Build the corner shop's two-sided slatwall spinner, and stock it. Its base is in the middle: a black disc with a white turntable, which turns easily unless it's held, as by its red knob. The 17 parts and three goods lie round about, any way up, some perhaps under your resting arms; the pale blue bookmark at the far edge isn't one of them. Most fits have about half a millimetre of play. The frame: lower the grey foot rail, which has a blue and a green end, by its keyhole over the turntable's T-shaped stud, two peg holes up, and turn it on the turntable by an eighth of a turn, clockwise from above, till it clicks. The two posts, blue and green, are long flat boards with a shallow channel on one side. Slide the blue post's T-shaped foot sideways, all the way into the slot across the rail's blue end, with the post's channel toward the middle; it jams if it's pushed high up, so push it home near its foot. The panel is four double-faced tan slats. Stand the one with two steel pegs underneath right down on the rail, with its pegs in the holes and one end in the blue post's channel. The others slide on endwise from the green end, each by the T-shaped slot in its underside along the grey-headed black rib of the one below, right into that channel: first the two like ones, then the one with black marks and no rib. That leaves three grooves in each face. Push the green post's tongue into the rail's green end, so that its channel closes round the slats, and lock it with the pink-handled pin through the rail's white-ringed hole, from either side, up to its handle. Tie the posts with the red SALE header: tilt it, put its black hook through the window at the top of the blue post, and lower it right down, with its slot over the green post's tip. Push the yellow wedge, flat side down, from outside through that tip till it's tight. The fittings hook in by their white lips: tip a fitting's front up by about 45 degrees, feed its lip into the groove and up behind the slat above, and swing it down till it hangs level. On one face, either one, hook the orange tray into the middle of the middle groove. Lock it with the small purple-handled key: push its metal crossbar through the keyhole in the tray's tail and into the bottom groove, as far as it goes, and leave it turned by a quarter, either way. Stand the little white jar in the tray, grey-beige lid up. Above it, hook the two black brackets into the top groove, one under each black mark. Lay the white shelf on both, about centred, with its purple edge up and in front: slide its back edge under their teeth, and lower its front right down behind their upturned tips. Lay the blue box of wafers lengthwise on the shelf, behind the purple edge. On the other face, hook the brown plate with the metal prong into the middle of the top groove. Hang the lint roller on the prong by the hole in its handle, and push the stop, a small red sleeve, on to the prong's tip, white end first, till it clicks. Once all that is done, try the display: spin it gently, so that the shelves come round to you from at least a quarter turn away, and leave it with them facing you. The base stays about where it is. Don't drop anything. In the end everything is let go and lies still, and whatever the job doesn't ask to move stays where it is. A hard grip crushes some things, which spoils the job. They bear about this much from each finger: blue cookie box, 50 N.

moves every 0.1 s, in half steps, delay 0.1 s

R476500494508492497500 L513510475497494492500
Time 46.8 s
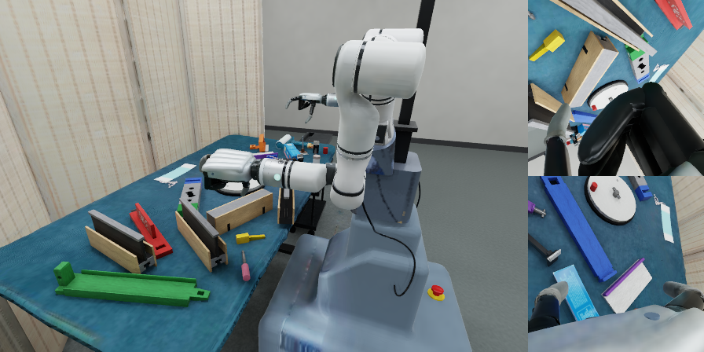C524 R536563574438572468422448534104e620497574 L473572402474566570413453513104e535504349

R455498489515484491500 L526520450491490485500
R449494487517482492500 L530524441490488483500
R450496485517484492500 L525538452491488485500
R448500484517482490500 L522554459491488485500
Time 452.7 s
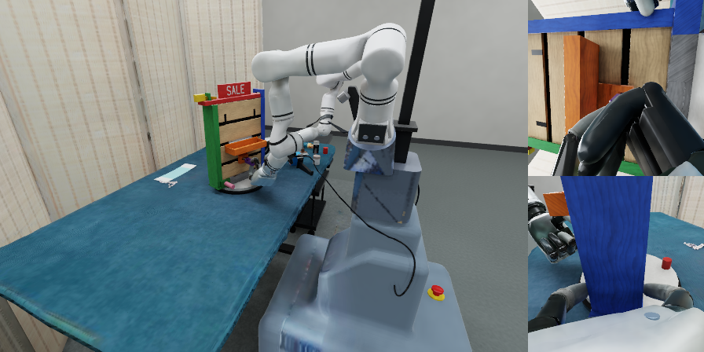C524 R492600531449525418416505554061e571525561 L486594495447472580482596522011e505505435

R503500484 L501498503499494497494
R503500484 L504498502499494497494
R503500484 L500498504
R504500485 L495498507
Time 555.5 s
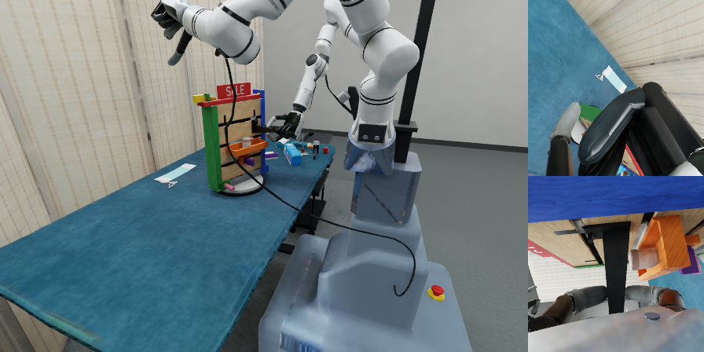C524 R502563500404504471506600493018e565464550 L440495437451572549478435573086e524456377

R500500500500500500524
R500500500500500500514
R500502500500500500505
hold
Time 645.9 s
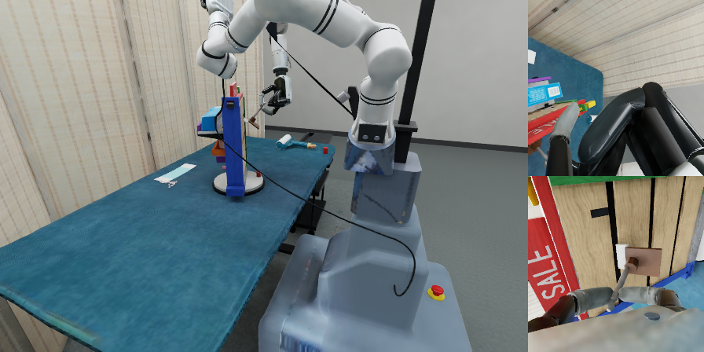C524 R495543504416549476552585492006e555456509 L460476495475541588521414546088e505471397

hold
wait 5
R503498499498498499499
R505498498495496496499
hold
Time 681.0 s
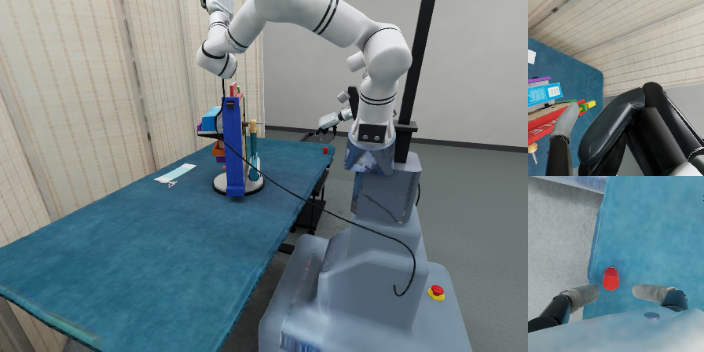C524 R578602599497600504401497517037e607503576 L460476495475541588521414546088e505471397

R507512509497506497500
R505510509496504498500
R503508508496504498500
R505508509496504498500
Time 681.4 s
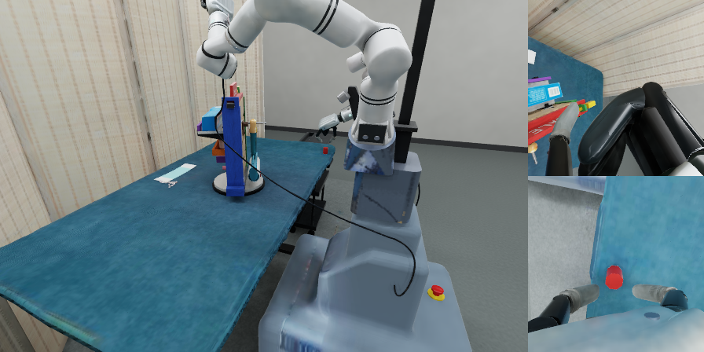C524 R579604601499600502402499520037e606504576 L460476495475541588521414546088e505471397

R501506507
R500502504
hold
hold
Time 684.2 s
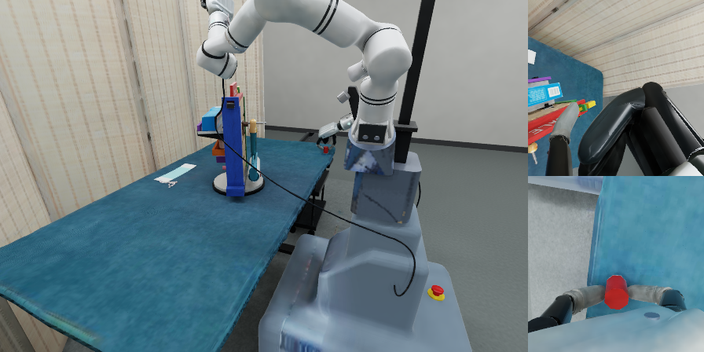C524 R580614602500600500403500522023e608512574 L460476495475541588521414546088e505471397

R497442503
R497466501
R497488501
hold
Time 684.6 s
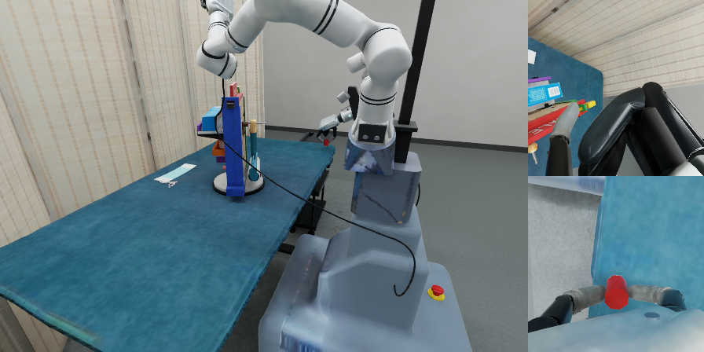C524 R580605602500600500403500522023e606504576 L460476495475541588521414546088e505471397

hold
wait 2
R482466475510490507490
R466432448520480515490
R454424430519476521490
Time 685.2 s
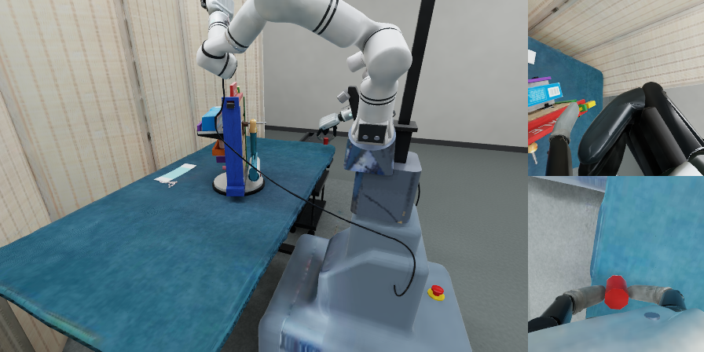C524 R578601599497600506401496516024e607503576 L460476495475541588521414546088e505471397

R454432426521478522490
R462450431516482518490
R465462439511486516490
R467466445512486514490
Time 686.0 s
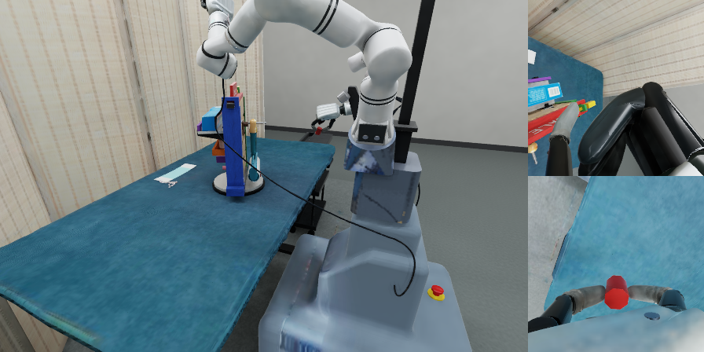C524 R564583577474593526404476488024e608504576 L460476495475541588521414546088e505471397

R466472442511484516490e519514497
R467474445513484514490
R467476445512486514490
R465476444512486514490
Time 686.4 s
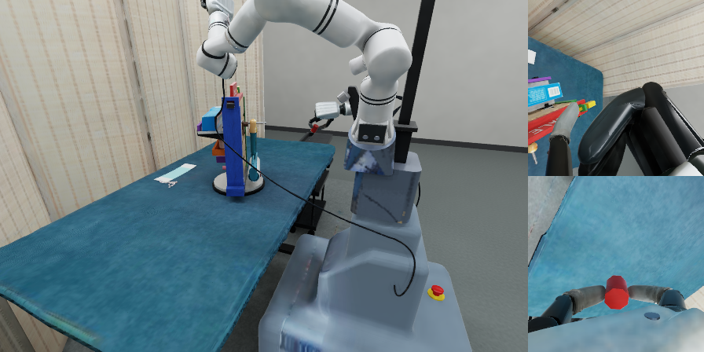C524 R557577565461586533409469473024e609507575 L460476495475541588521414546088e505471397

R464474441513484514490
R466476446512484514490e508514497
R466478448512484514490e508512497
R465480446514482513490
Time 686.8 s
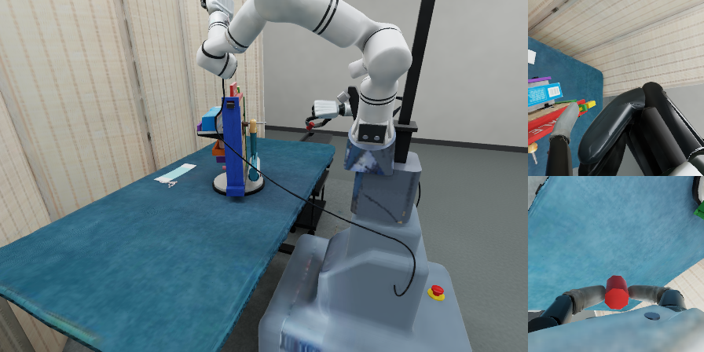C524 R550572554449578536416464459024e609511574 L460476495475541588521414546088e505471397

R469484450510484511490
R468482449512484512490
R465480444517482516490
R470484452512484514490
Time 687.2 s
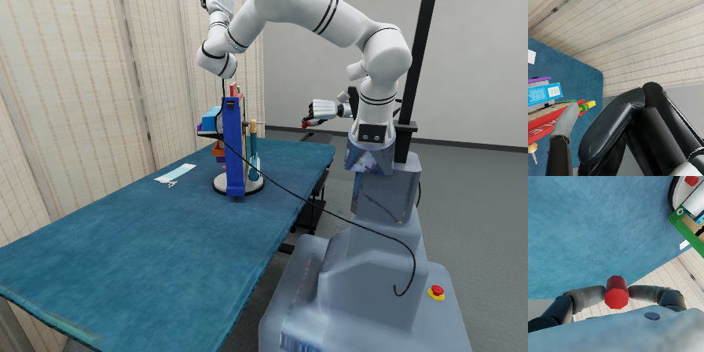C524 R543568544438569538425463445024e606515574 L460476495475541588521414546088e505471397

R470488454512484512490
R464484447518480514490
R473488456512484512490
R473488458514484513490
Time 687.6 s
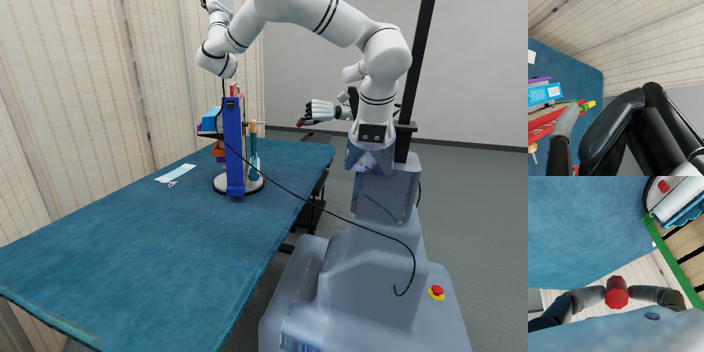C524 R537564534427558537436463433024e602518573 L460476495475541588521414546088e505471397

R464484447519480517490
R473488462510486511490
R474492465513484510490
R466488453522478516490
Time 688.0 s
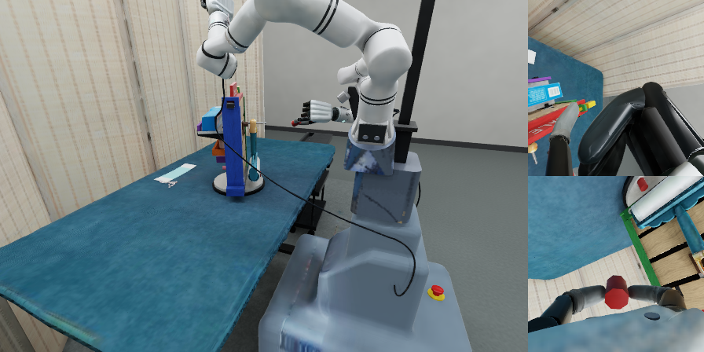C524 R531562526419547534448466422024e596520572 L460476495475541588521414546088e505471397

R462486447522476520490
R463488449522476520490
R463490454523476518490
R464490456523474518490
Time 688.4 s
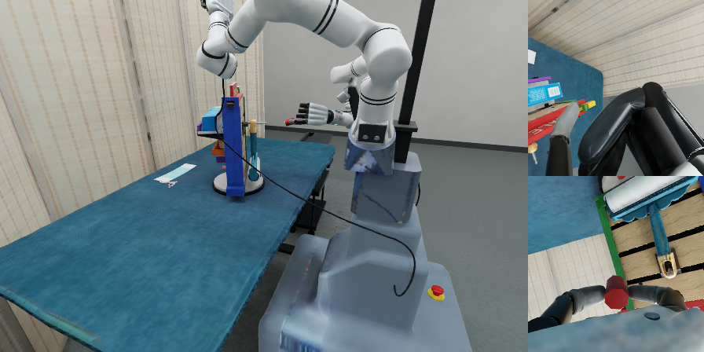C524 R524559516408531526466474410024e588519570 L460476495475541588521414546088e505471397

R467492460524474519490
R468494462524476519490e467490490
R469496467523476518490e470492489
R471496472522476520490
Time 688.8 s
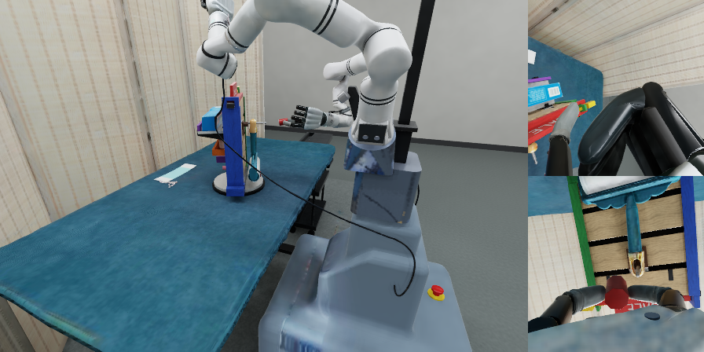C524 R517558508402515512486487402024e579517568 L460476495475541588521414546088e505471397

R470498478521480518490
R472498484516484513490
R480500491509490508490
R485500496503496503490
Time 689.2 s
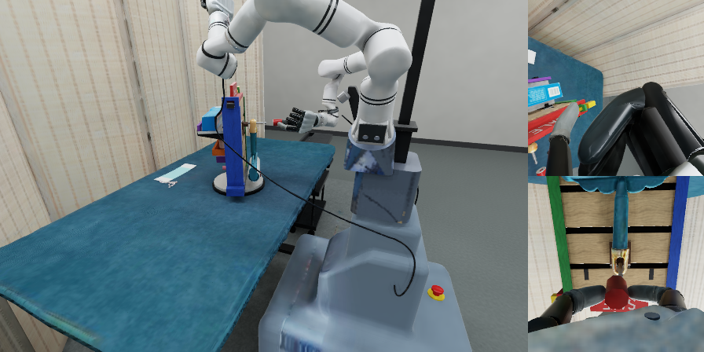C524 R512558505400503500500499400024e573515566 L460476495475541588521414546088e505471397

R485500496
R484498497
R483500499
R483500499
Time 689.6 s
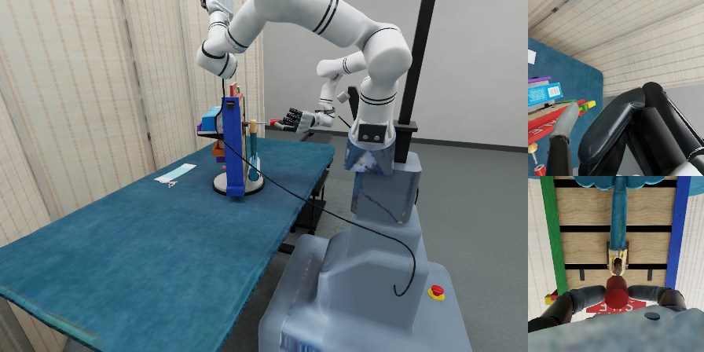C524 R509558504400502499501500400024e571515565 L460476495475541588521414546088e505471397

R483500499
R489500500
R496502500
hold
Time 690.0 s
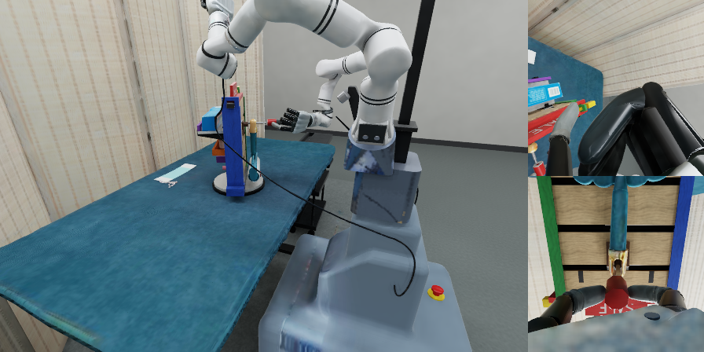C524 R507557504400502499501500400024e570515564 L460476495475541588521414546088e505471397

hold
hold
R502500496
R503500493499500502490
R502500494
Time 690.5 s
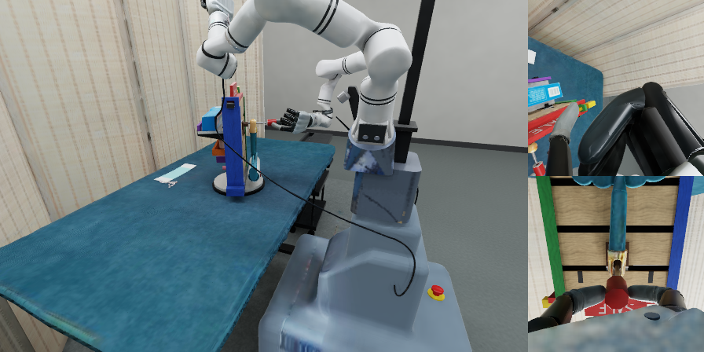C524 R507558504400502499501500400024e570515564 L460476495475541588521414546088e505471397

hold
hold
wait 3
R496500500
R491500501
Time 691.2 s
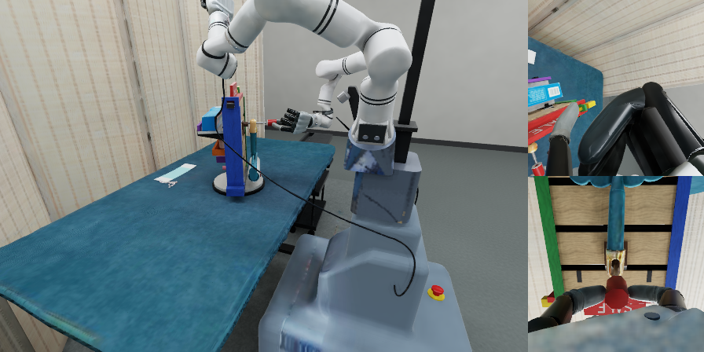C524 R507558503400501499501500400024e570516564 L460476495475541588521414546088e505471397

R489500500
R489500500
R489500500
R487498499
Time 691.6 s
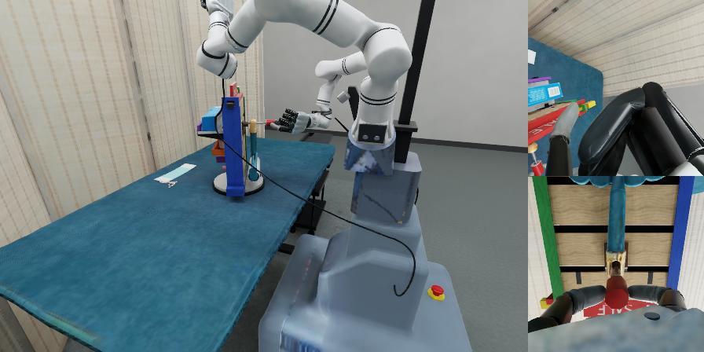C524 R505558503400501499501500400024e570516563 L460476495475541588521414546088e505471397

R492500499
hold
hold
hold
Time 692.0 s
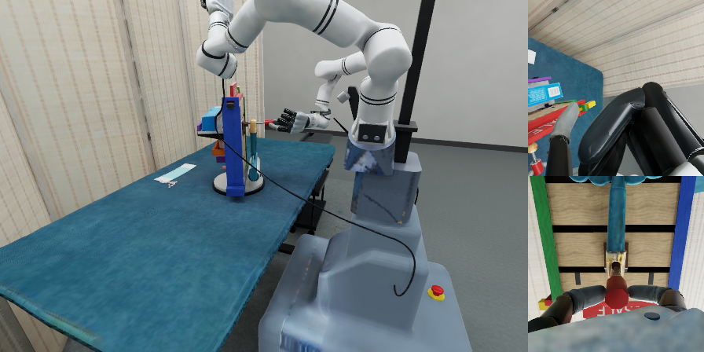C524 R504558503400501499501500400024e569516563 L460476495475541588521414546088e505471397

hold
R494500499
R487500499
R485500500
R485500500
R485500500
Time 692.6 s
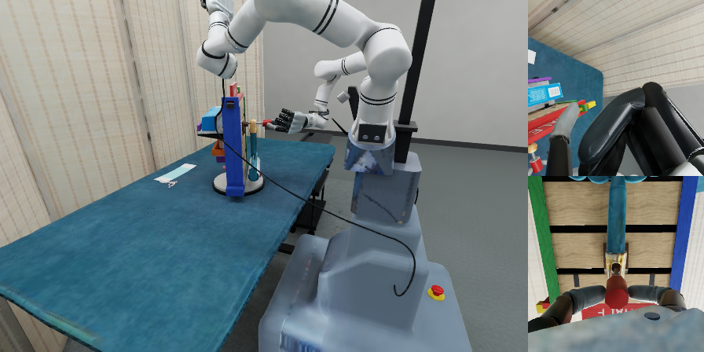C524 R502558503400501499501499400024e568517562 L460476495475541588521414546088e505471397

R485500500501500503490
R491502501
R495504502
R497502503
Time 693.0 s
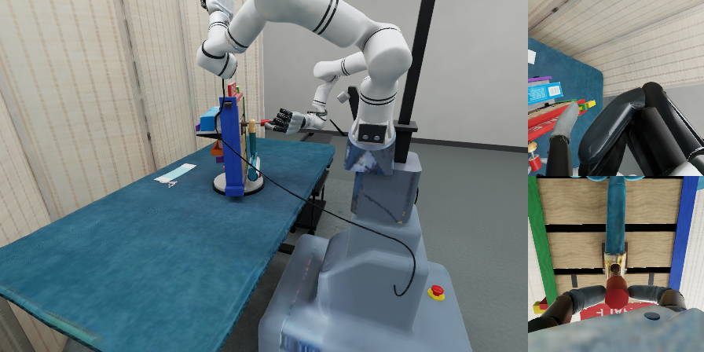C524 R500557503400500498502499400024e567517561 L460476495475541588521414546088e505471397

R496502505
R496504505
R496502505
R496502505
R497502503
R497502503
R497502503
R496502505
R496502505
R497502503
R494502504
R492502503
R492502503
R493502506
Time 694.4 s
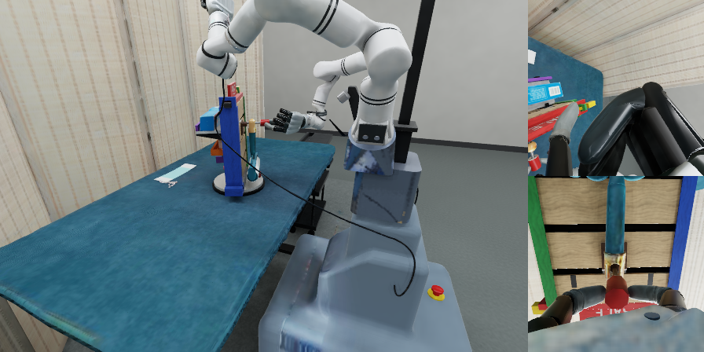C524 R500557502400500498502499400024e567517561 L460476495475541588521414546088e505471397

R493502506
R494502504
R494504504
R494502504
R493502506
R493502506
R494504504
R494504504
R493502506
R493502506
R493502506
R498502506
R500502504
R505504504
R507502505
R507502505
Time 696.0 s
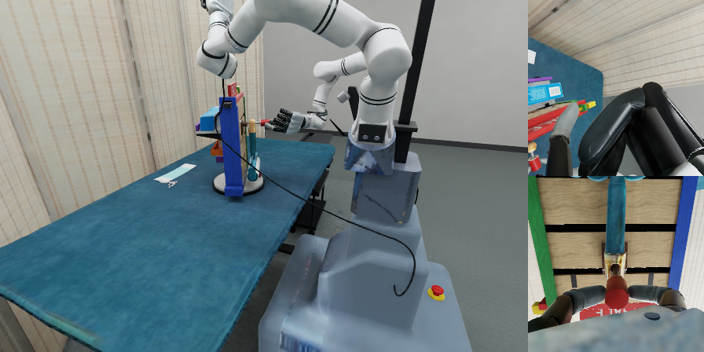C524 R500558503400500498502499400024e567517561 L460476495475541588521414546088e505471397

R503502503
hold
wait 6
R498500499500500500524
R496500498500500500524
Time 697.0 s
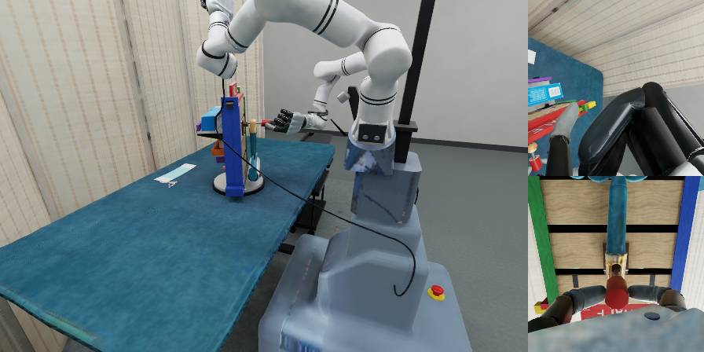C524 R501558503400500499501500400024e568517562 L460476495475541588521414546088e505471397

R496500498500500500516
R500496496498500499506
R502496494
R502496496
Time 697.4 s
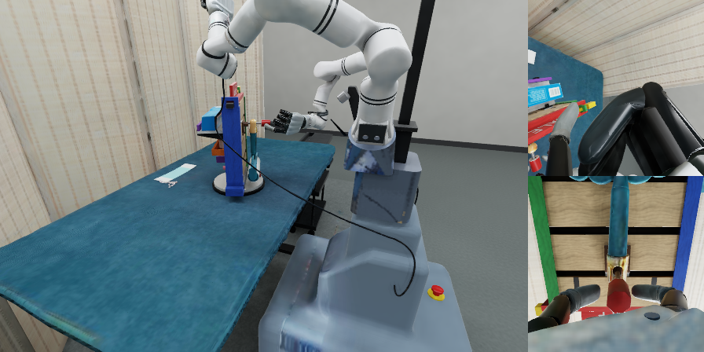C524 R500558503400501500500500400035e568517562 L460476495475541588521414546088e505471397

R501496498
R501496498
hold
hold
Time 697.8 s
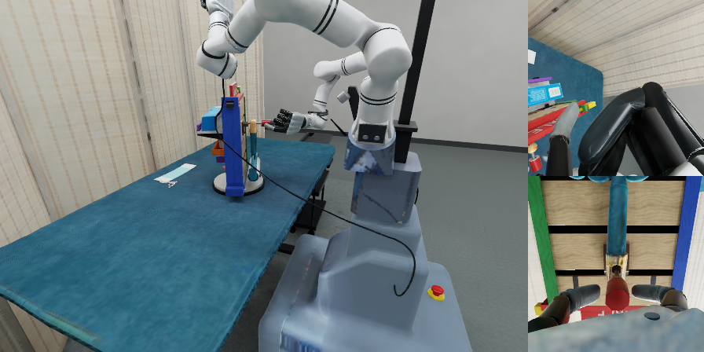C524 R500558503400501499501500400035e568517562 L460476495475541588521414546088e505471397

hold
R526500500 L479480493499492502500
R552500501 L457460488498486504500
R541504500 L467464490500488504500
R528498501502500494500 L468466493500488504500
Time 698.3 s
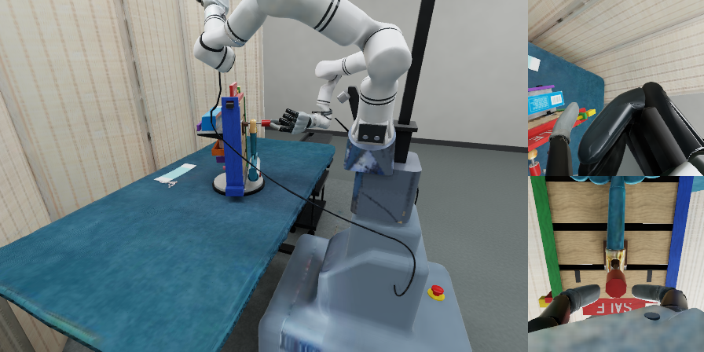C524 R506557503400500499501500400035e570516564 L455472493469541586520414548088e506469397

R529492504508500492500 L456458490498484506500
R523496503506498492500 L467462490499488506500
R499482502512498483500 L491484496
R483464499521498476500 L499500502
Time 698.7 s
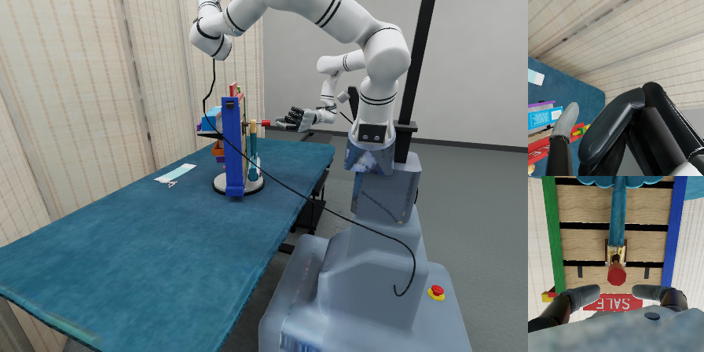C524 R511556503400506498502504400035e571508566 L448465492461540583518415550088e507466397

R471448503524498474512
R467446501525498472512
R460440502525498478522
R457440503522498479519
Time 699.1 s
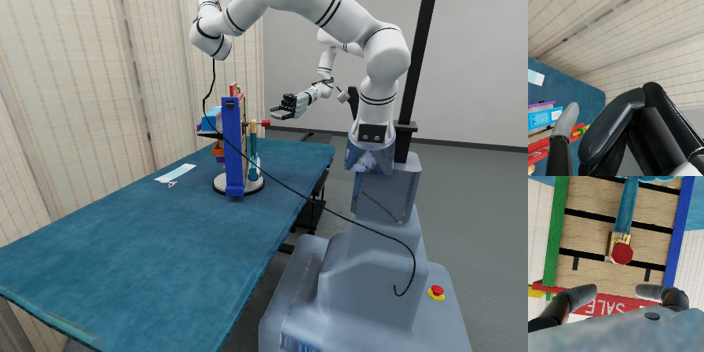C524 R505545503404526499506518402046e569481563 L448465492461540583518415550088e507466397

R465454505517500486511
R464452502518498488520
R459452504519498482519
R453444504518498488511
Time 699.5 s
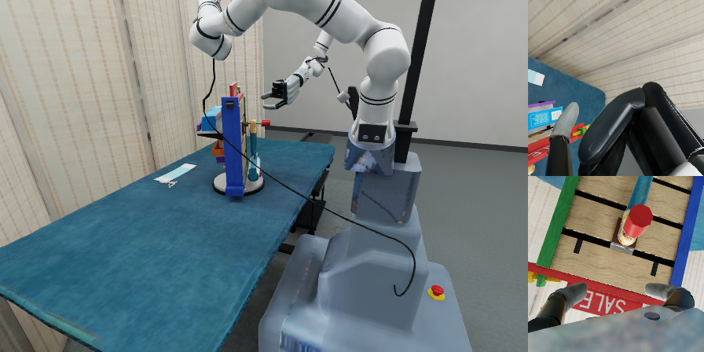C524 R497535503409541502511528405068e570462553 L448465492461540583518415550088e507466397

R451450503519498486518
R447452501522498484517
R454456500520496489510
R453462497520496485505
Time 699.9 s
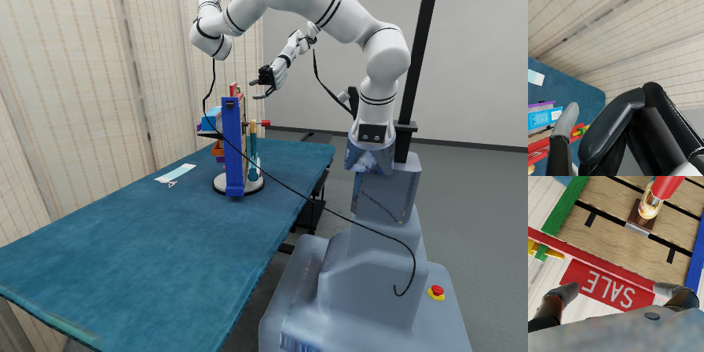C524 R488525503415552507516538409085e570453542 L448465492461540583518415550088e507466397

R448468495523496477500
R444466489527492479500
R448478489526494476500
R457490488521502481500
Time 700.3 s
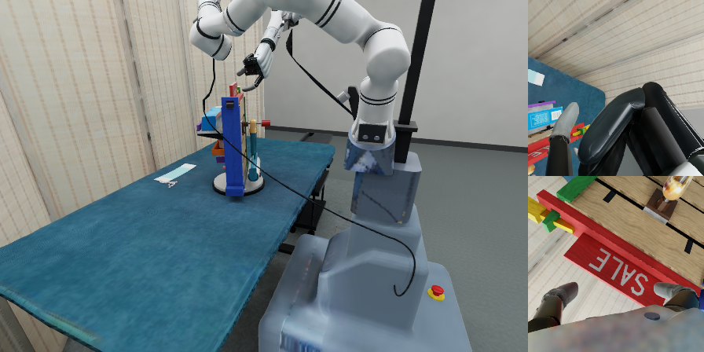C524 R477519502426565515525548416086e562454532 L448465492461540583518415550088e507466397

R466496488516510487500
R477500492507514494500
R485500496502514501500
R491502501500514500500
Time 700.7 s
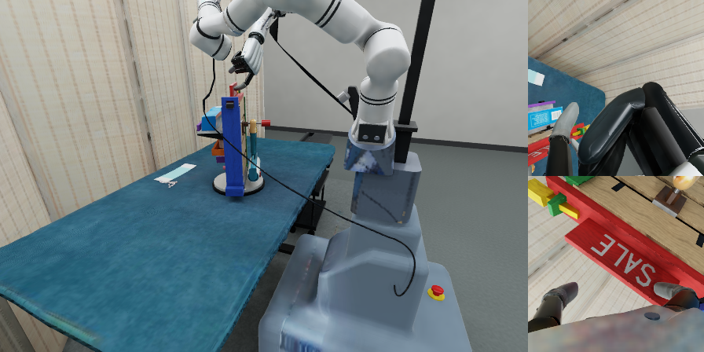C524 R471518500433570526523552418086e554460525 L448465492461540583518415550088e507466397

R491498501500512500500
R490498502500512500500
R488498502502514501500
R486498503501516503500
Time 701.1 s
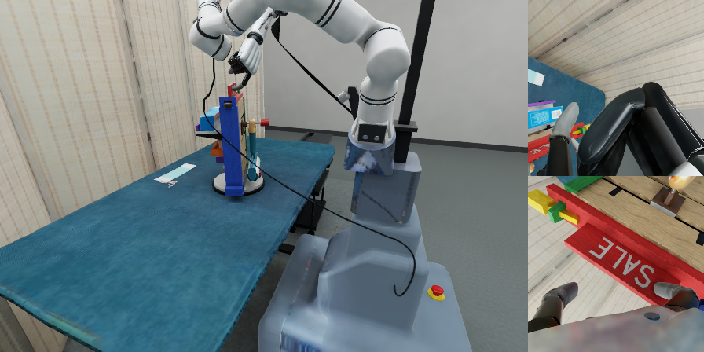C524 R470518500436570532516552416086e555457523 L448465492461540583518415550088e507466397

R483498504501518503500
R485498504500520500500
R485498504499520502500
R486498507499520502500
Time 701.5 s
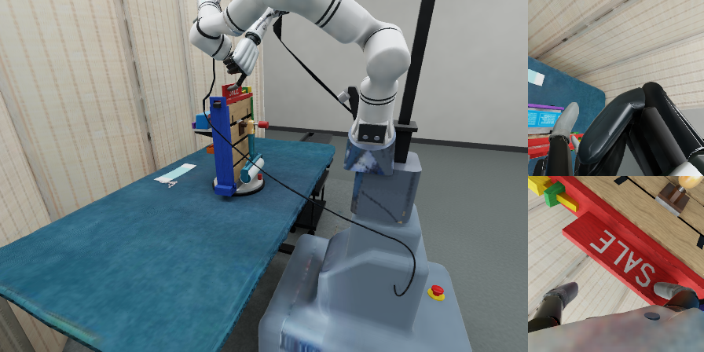C524 R468518501441570540505553415086e557454520 L448465492461540583518415550088e507466397

R485498509499520502500
R485498509501520503500
R484498511502520501500
R486498512500520500500
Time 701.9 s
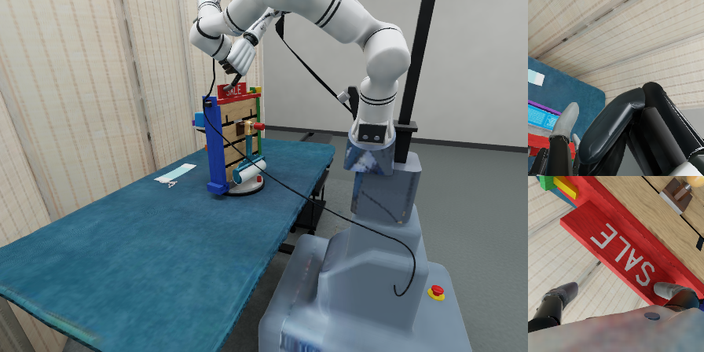C524 R466518502447570548493553415086e559452517 L448465492461540583518415550088e507466397

R488500512501518503500
R488500512501518503500
R489498515500520500500
R490498518502520501500
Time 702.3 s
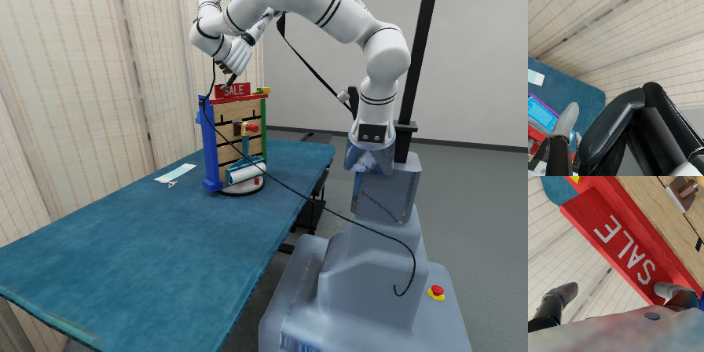C524 R464518504454570554482552417086e560451514 L448465492461540583518415550088e507466397

R491498516501520503500
R493500512501512503500
R495500507
hold
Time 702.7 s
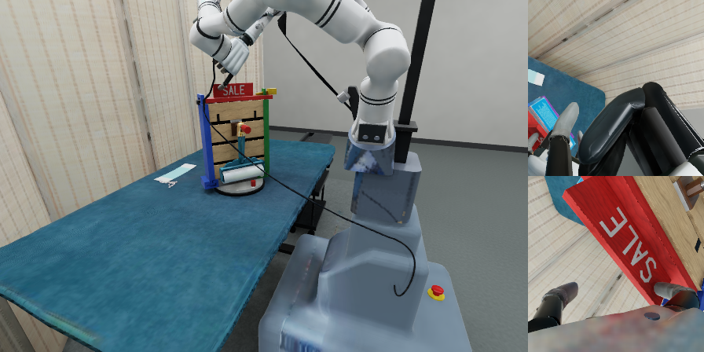C524 R463518506459570559473552419086e560451512 L448465492461540583518415550088e507466397

hold
R497500507500508500500
R496502514500516500500
R497502516502520501500
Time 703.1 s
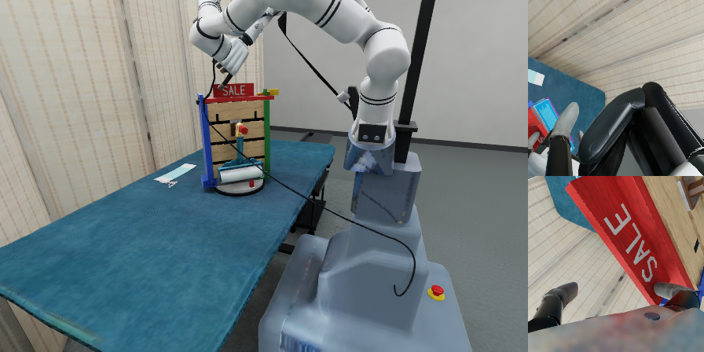C524 R463518506462570560470552420086e561451511 L448465492461540583518415550088e507466397

R497500518502520501500
R498500521503518499500
R499500523504518500500
R499500522504520502500
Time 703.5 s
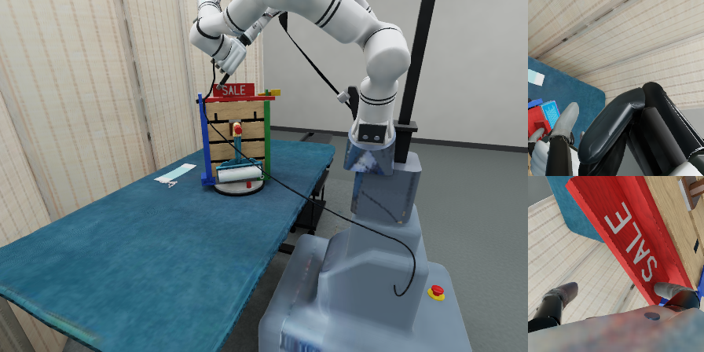C524 R462518509471570565459552425086e561450507 L448465492461540583518415550088e507466397

R502500520502520501500
R502500520502518501500
R504500521502518501500
R507500520502520501500
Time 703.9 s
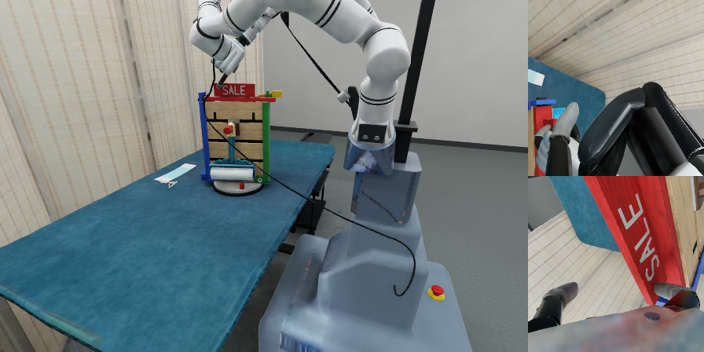C524 R463518512480570568449552431086e562450503 L448465492461540583518415550088e507466397

R507500520504520500500
R508500521504518500500
R509500519502518501500
R512500518502520501500
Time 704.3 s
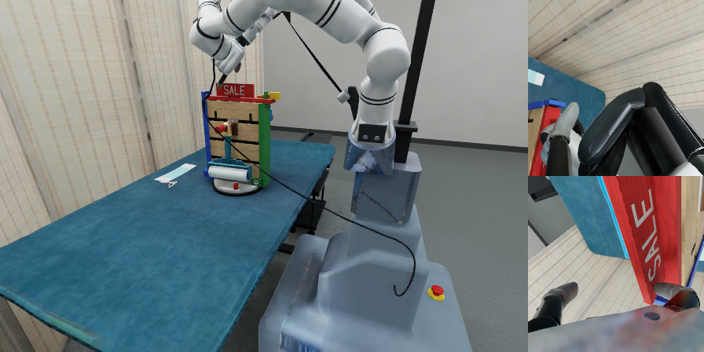C524 R465518515490570571440552439087e563451498 L448465492461540583518415550088e507466397

R512500518504518500500
R513500516504518500500
R514500517503518499500
R515500515503518499500
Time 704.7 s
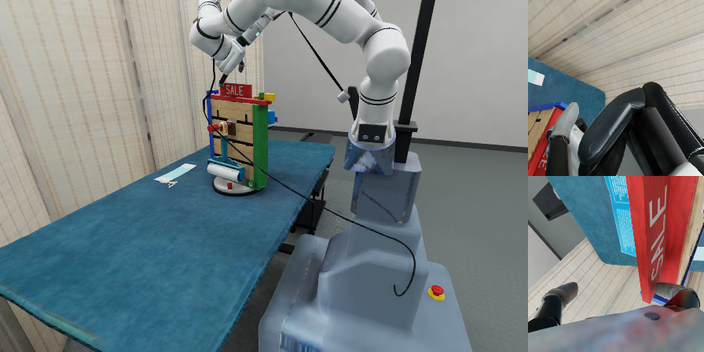C524 R467518518500570571432552448087e563452493 L448465492461540583518415550088e507466397

R515500515503518499500
R518500514503518499500
R519500512502520501500
R519500511503518499500
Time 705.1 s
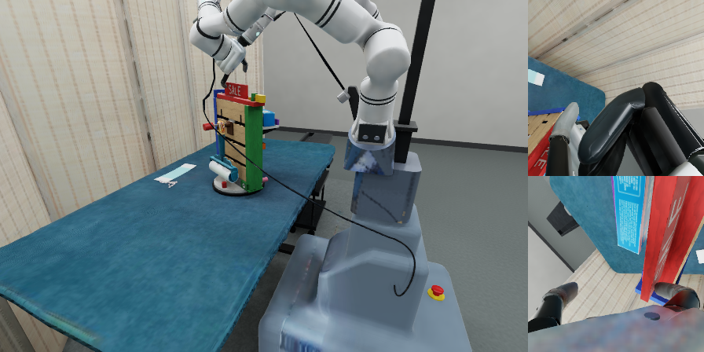C524 R471518519510570571426552458087e564454488 L448465492461540583518415550088e507466397

R520500509503518499500
R521500507503518499500
R521500507503518499500
R522500505503518499500
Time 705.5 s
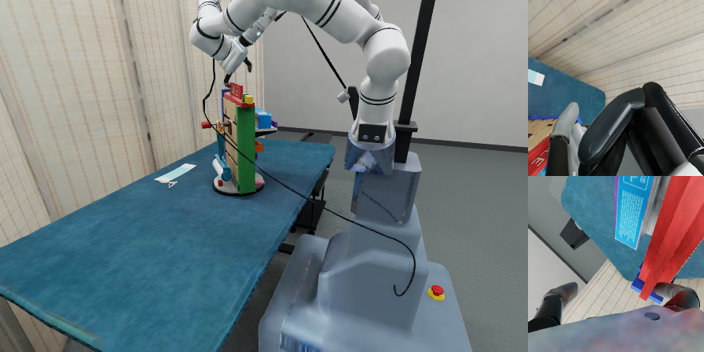C524 R475518520519570568420552469087e565457483 L448465492461540583518415550088e507466397

R521500502503518499500
R522500501503518499500
R522500501503518499500
R520500500503518497500
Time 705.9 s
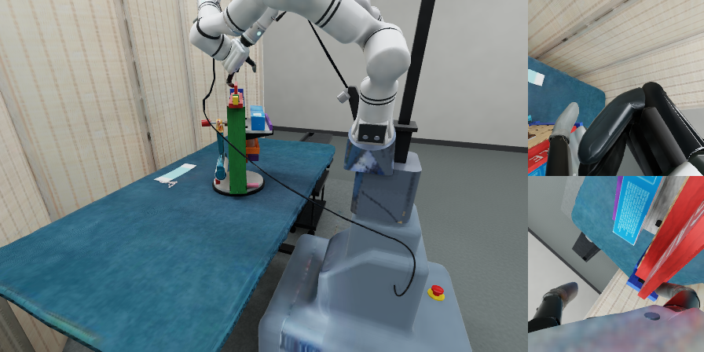C524 R479518520528570565417552480087e565460478 L448465492461540583518415550088e507466397

R518500499503514497500
R513500501503508499500
R513500499501510498500
R514500497500512500500
